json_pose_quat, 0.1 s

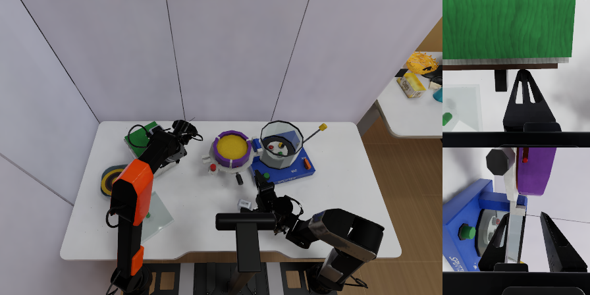R 301 -93 148, 95 29 -13, 11 9 99, 37. L 389 228 128, 40 28 -87, 59 -81 1, 0. Camera -81 49 943, 53 -2 -85, -1 -100 2
{"right": {"position": [0.301, -0.093, 0.148], "rotation": [0.406, 0.430, 0.616, 0.520], "gripper": 0.037}, "left": {"position": [0.389, 0.228, 0.128], "rotation": [0.076, -0.920, -0.300, -0.242], "gripper": 0.000}}

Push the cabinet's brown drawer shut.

{"right": {"position": [0.290, -0.081, 0.137], "rotation": [0.422, 0.354, 0.666, 0.503], "gripper": 0.043}, "left": {"rotation": [0.075, -0.919, -0.301, -0.243]}}
